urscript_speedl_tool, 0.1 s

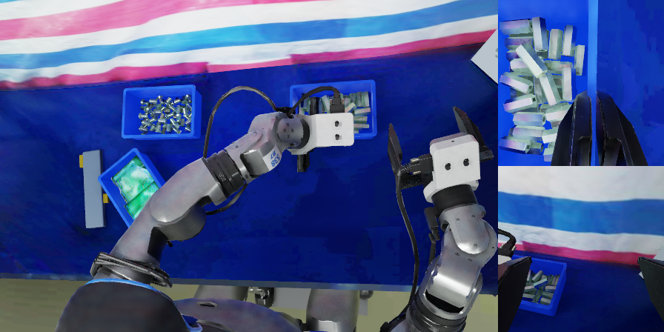R 77 680 135, -23 29 93, 97 5 23, 82. L -59 842 149, 45 89 8, 0 8 -100, 3. Camera 885, -24 96 12, 97 24 0

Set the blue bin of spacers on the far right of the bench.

speedl(in_tool([0.000, 0.000, 0.000, 0.00, 0.00, 0.00]), a=5) # right
rq_move(0) # right
speedl(in_tool([-0.021, 0.018, 0.013, 0.00, 0.00, 0.00]), a=5) # left
rq_move(255) # left
